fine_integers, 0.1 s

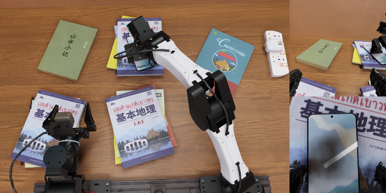R 509 27 57, 47 11 -88, 26 -97 2, 90. L 245 251 179, 99 1 -12, 1 -100 5, 90. Camera 32 35 897, 32 -1 -95, -3 -100 0
50864,2717,5732,-29720,-3934,-7662,8960,24519,25086,17857,23288,735,20611,8960

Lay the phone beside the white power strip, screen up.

51352,3274,6564,-29744,-4036,-7173,8960,24520,25085,17866,23285,734,20614,8960
